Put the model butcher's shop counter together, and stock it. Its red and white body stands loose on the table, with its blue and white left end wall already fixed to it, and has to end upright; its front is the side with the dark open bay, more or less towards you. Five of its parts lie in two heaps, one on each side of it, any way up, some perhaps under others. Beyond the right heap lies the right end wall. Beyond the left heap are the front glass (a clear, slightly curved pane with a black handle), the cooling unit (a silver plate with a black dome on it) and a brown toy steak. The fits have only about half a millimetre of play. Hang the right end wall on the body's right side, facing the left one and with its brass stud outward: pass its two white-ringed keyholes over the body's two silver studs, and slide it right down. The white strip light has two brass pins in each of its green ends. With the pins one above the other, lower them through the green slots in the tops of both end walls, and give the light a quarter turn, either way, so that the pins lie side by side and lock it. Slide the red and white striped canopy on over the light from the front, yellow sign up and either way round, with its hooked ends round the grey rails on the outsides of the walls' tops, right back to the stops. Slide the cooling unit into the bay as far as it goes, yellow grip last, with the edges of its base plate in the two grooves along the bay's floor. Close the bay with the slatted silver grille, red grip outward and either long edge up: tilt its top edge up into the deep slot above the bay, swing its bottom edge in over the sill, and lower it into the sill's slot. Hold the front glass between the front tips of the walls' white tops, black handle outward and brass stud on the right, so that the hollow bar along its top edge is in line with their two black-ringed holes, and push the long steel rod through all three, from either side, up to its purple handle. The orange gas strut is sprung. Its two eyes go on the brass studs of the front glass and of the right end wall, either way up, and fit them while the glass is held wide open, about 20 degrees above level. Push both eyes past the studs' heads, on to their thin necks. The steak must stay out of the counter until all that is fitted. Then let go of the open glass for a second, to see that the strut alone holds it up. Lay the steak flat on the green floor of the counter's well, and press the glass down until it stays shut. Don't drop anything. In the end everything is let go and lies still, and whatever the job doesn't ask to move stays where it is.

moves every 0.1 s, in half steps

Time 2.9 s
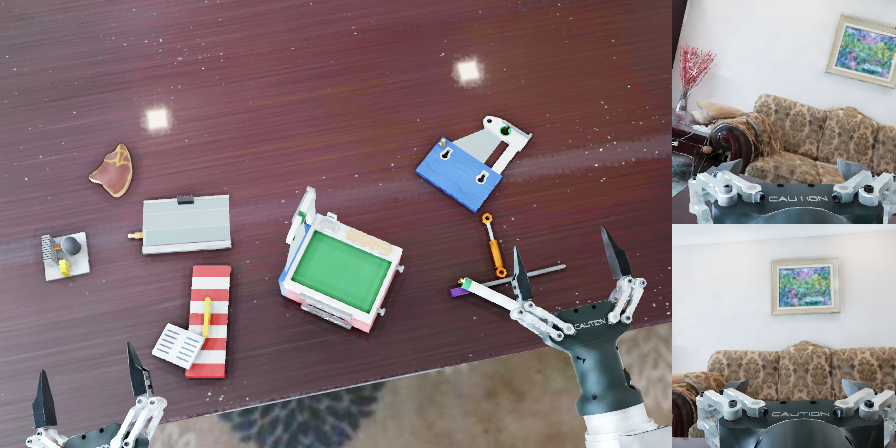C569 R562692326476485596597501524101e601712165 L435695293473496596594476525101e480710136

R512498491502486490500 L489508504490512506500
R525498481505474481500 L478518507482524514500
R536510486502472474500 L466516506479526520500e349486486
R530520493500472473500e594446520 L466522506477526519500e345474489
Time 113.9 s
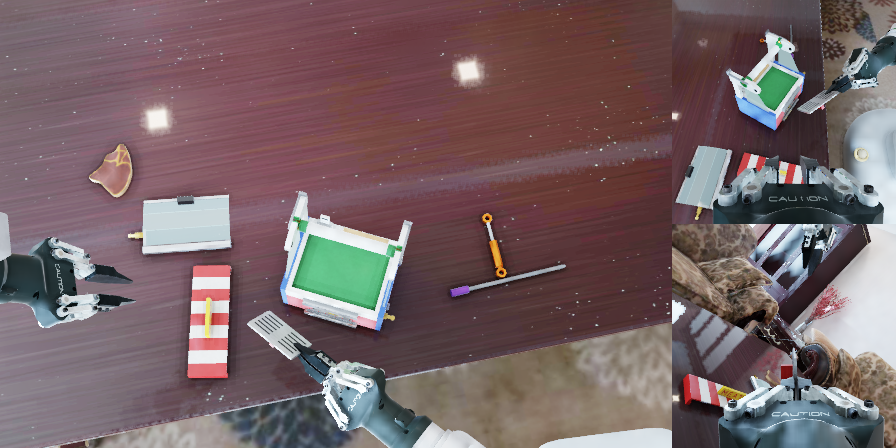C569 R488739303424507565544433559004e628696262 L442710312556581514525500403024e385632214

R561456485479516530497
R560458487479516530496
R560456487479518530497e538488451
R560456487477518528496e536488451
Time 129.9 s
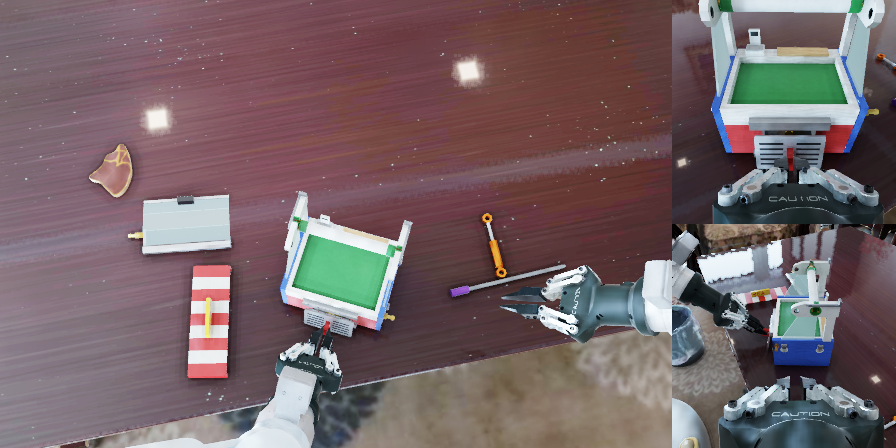C569 R555741317427566519525500597012e655650236 L498777318522565573596500471007e404687244

L505498515
L505496513
L502498509
L499498504
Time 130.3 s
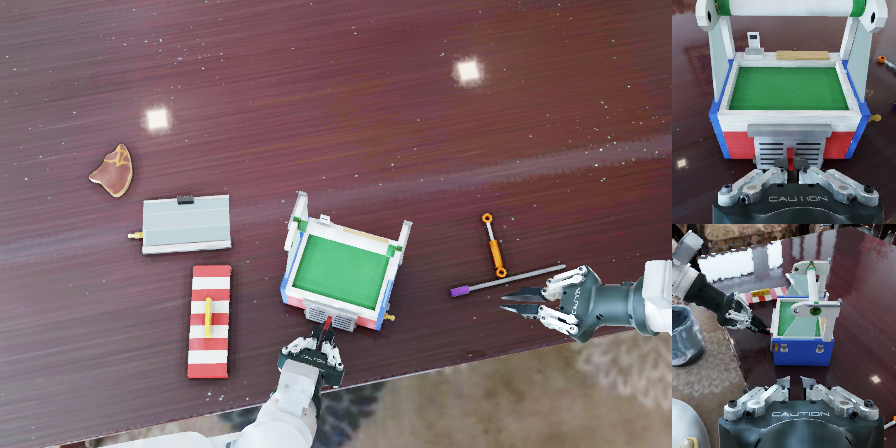C569 R555741317427566519525500597012e655650236 L499777320522564573596500471007e405687245

hold
hold
L500498502498500500494
L500498502494500501494
L499492504
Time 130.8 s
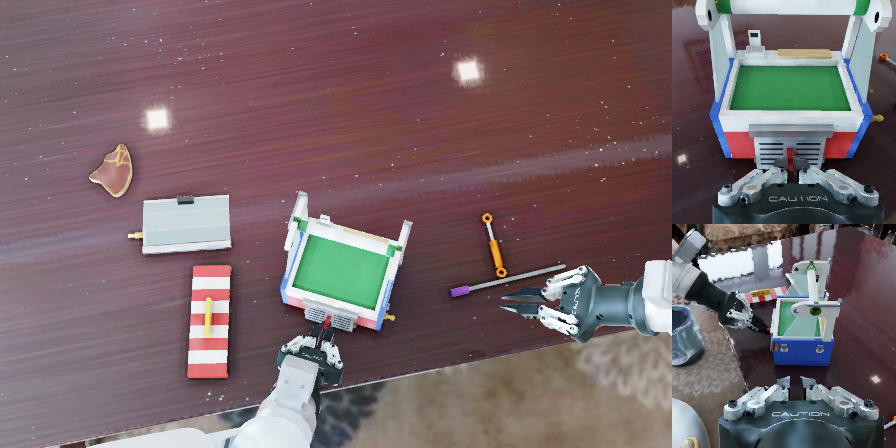C569 R555741317427566519525500597012e655650236 L499777320522566572596500471007e405686246

L501486502500500498494
L502486500
L500486502504500499494
L500490502
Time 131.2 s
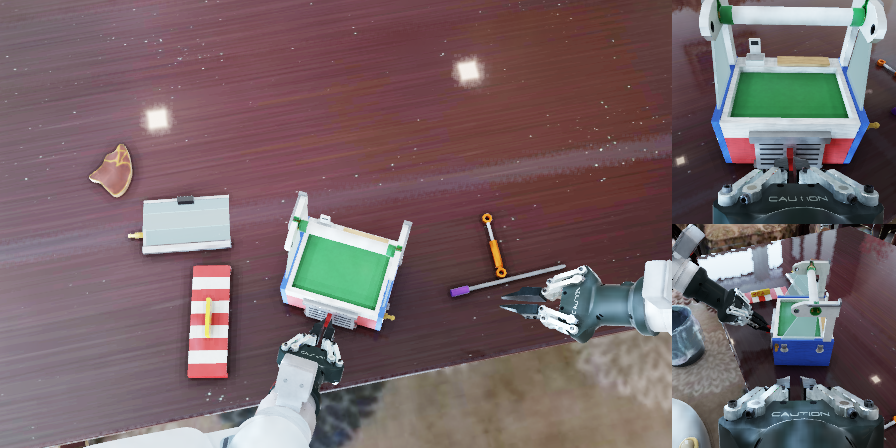C569 R555741317427566519525500597012e655650236 L499774320522565572596499471007e404685246

L500496502
hold
hold
L500496502500500500509
L500494502
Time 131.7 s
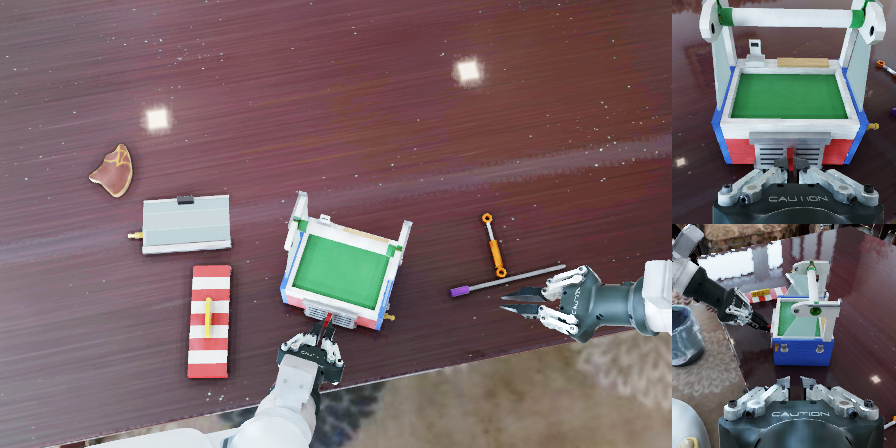C569 R555741317427566519525500597012e655650236 L499774320522565573596500471007e404685245

L501496504507500497500
L501498504511500496500
L499502504515500495500
L501500506517500496500
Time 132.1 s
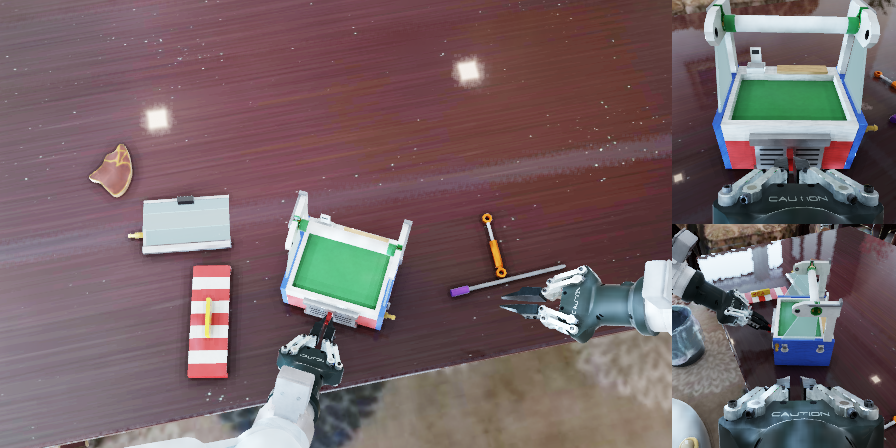C569 R555741317427566519525500597012e655650236 L499774321524558578596499471007e404687244

L501502506520500494500
L501502506520500494500
L499506504511500496500
L499508504
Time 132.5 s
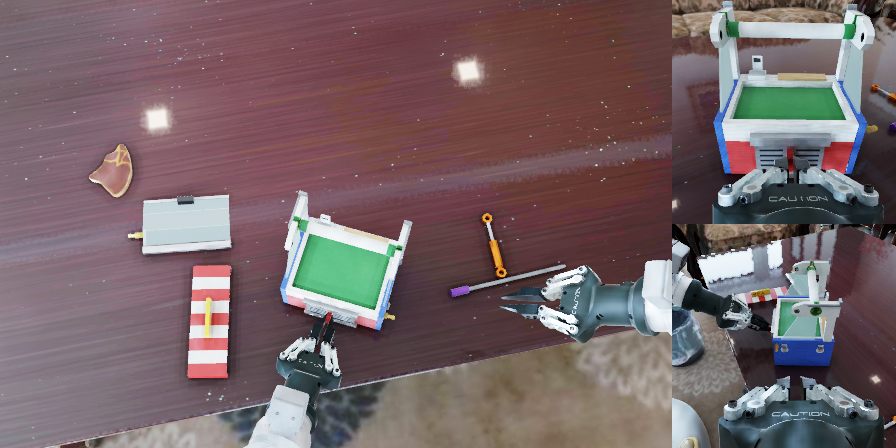C569 R555741317427566519525500597012e655650236 L499774321526548584596499471007e405691242

L500510502500500502500
L500512500498500501500
L500508500
L500506500
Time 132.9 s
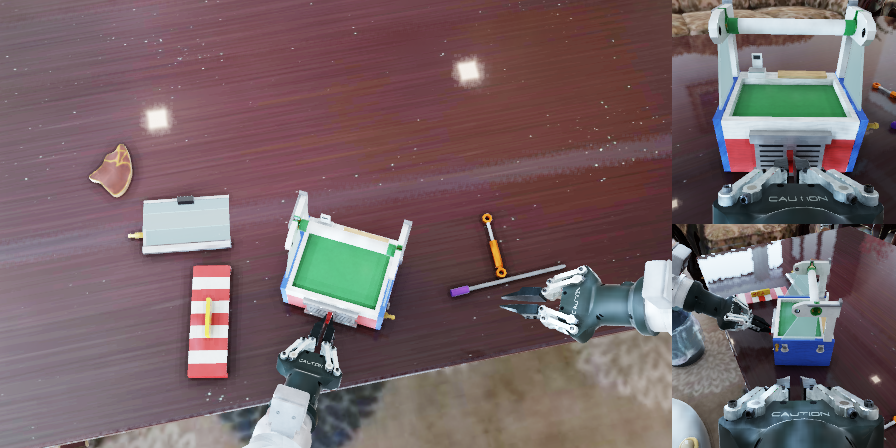C569 R555741317427566519525500597012e655650236 L500775322526549583596499471007e405691242

L500506500
L500506500
L500506500
L500504500
L500504500
L500504498
L499504498
L499504498
L500504498
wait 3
L499504498500500502514
L499504498500500502509
L500500500500498500505
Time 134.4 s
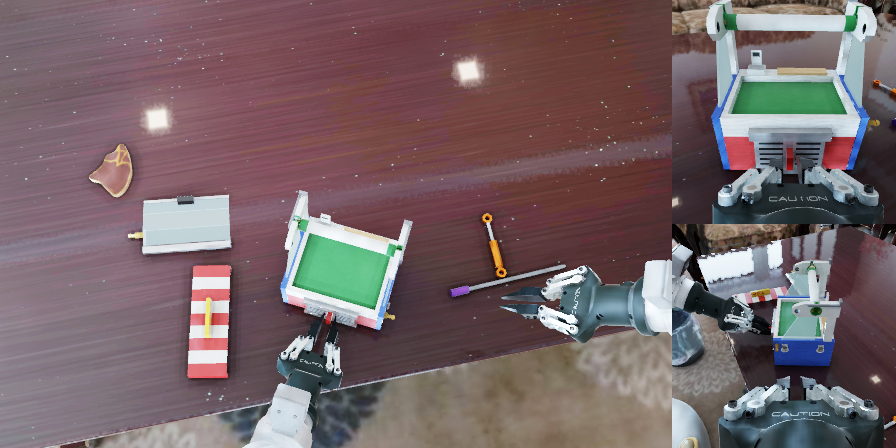C569 R555741317427566519525500597012e655650236 L500776322525550583596500471016e405691242

hold
hold
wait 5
L493484478
L488470456
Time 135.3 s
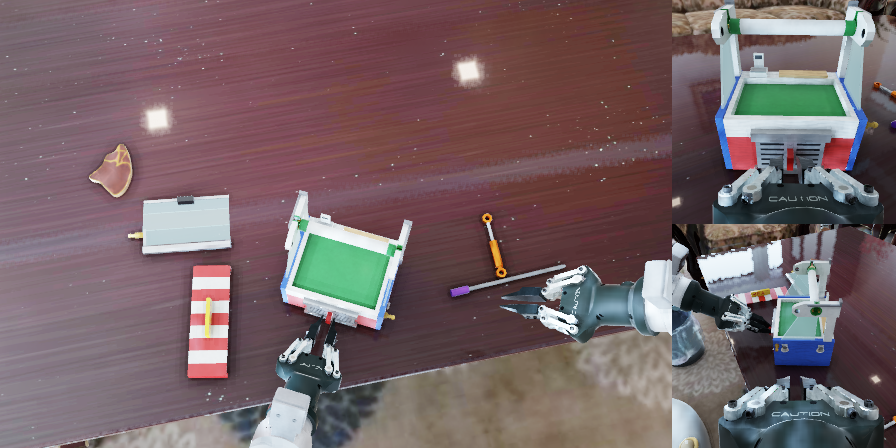C569 R555741317427566519525500597012e655650236 L498774319524549584596500472016e404690241

L464470453492498500500
L447476463484494500500
L453480481487494501500
L455486492485494503500e471476467
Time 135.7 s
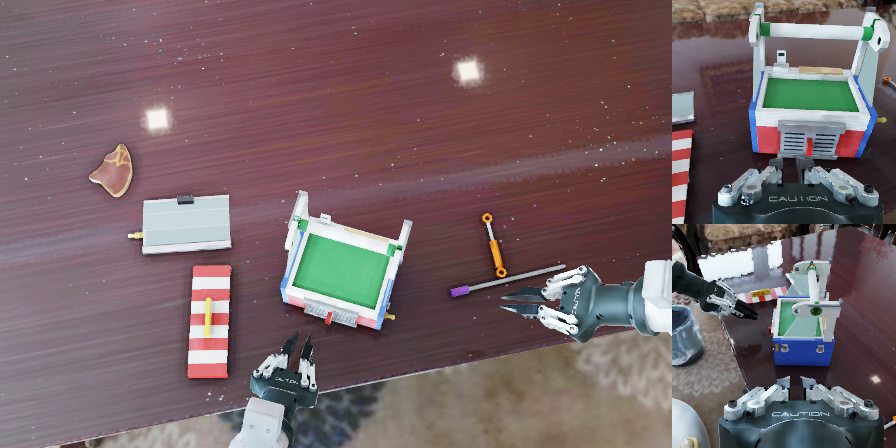C569 R555741317427566519525500597012e655650236 L489770313521557579597498476016e397683235

L438492500479490503500e469472464
L441488507483488502500
L445488506483490502500
L436492504479488503500
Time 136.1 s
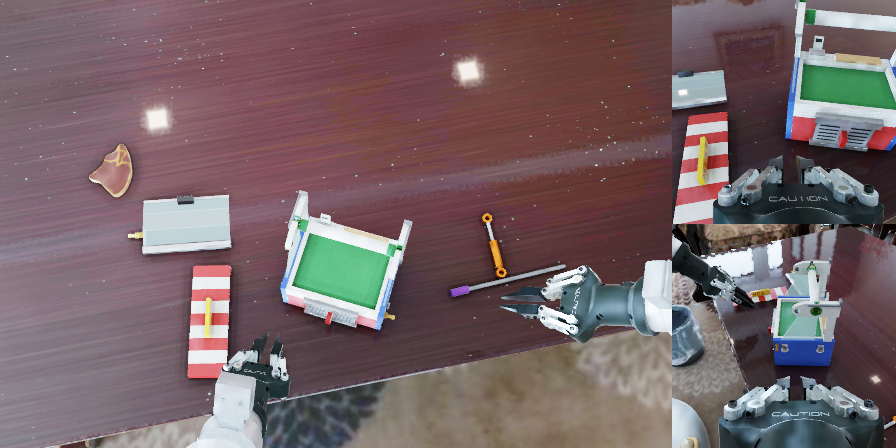C569 R555741317427566519525500597012e655650236 L477769313513569571599497484016e392677230

L440488509483490502500
L443490505483490502500
L438494502481490504500
L440490509485490505500
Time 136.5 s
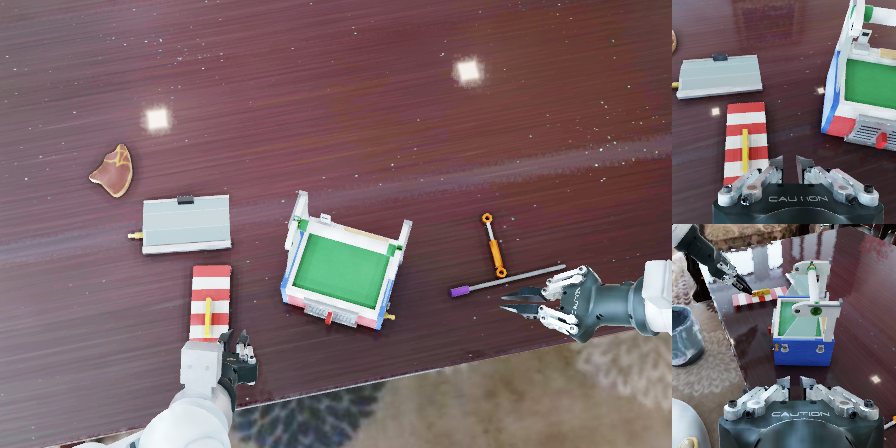C569 R555741317427566519525500597012e655650236 L465767314507578562600498492016e389671227

L463496508491494502500e495496487
L470498505491496502500e495502487
L467500501489494502500
L466496506491494502500
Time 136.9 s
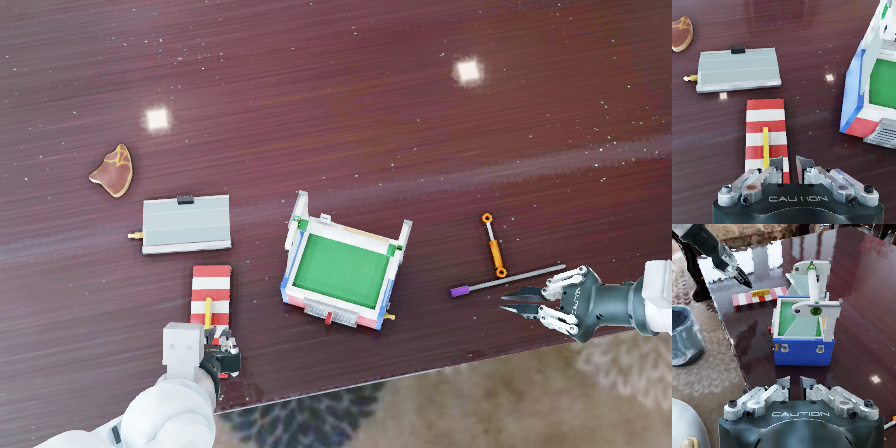C569 R555741317427566519525500597012e655650236 L460766315504583556600498495016e388670225

L472498504493496503500
L477498503496496501500
L477498501496496501500
L479498503496496501500
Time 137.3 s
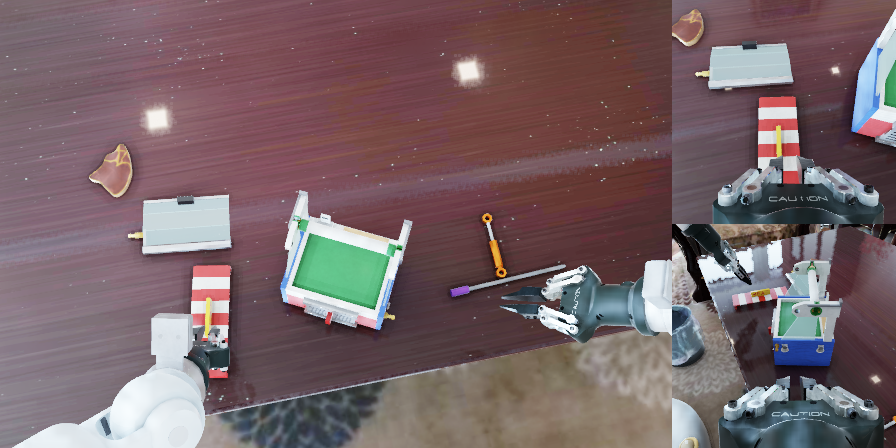C569 R555741317427566519525500597012e655650236 L456766315502585553600499498016e387669224

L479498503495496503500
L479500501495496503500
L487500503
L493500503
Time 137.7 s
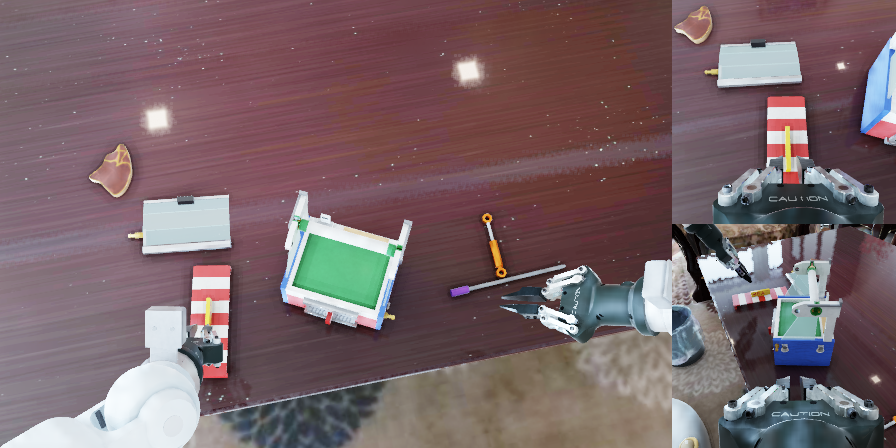C569 R555741317427566519525500597012e655650236 L453766315501586551600500499016e387669225

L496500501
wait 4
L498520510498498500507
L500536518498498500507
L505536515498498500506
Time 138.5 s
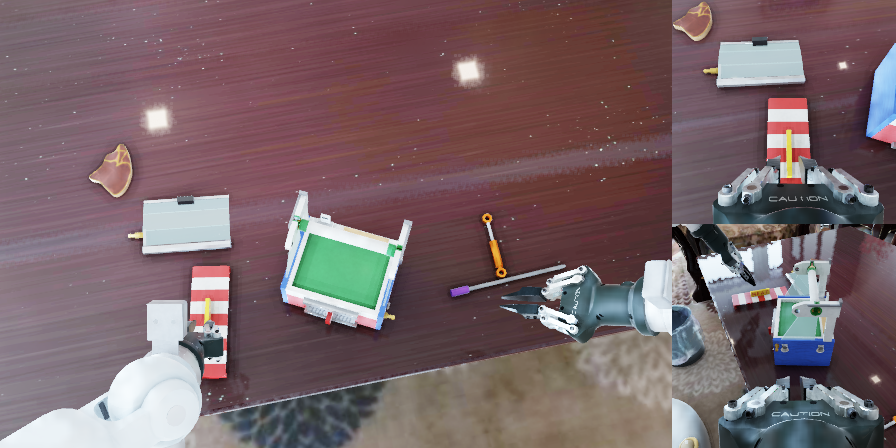C569 R555741317427566519525500597012e655650236 L453770318500586551600500501021e389670227

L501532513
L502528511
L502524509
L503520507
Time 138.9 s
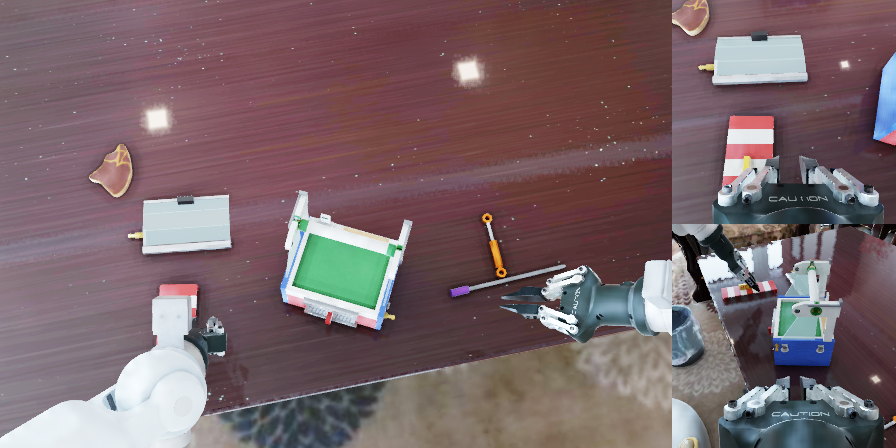C569 R555741317427566519525500597012e655650236 L453774320500586550600500501023e390672230

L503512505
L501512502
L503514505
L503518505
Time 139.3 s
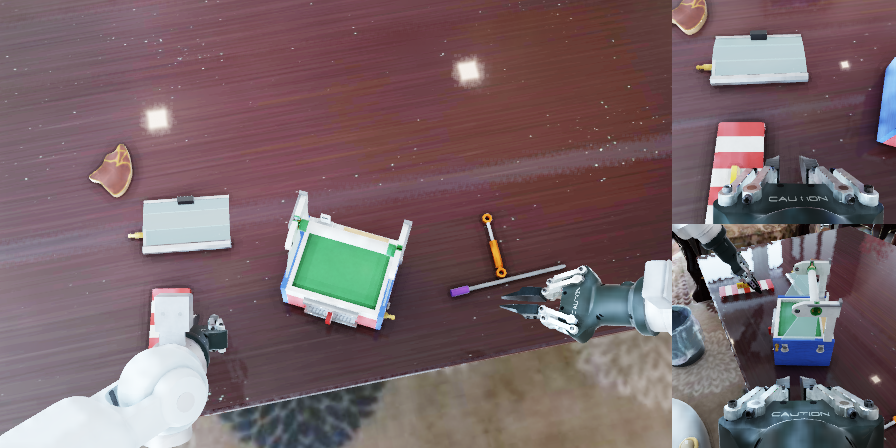C569 R555741317427566519525500597012e655650236 L453776322500586550600500501023e391673231

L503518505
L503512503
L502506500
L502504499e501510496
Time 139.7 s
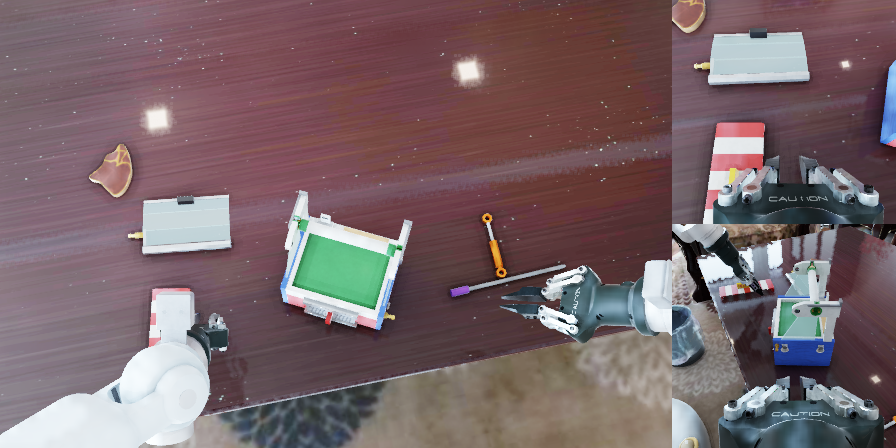C569 R555741317427566519525500597012e655650236 L453778322500586550600500501023e391674232

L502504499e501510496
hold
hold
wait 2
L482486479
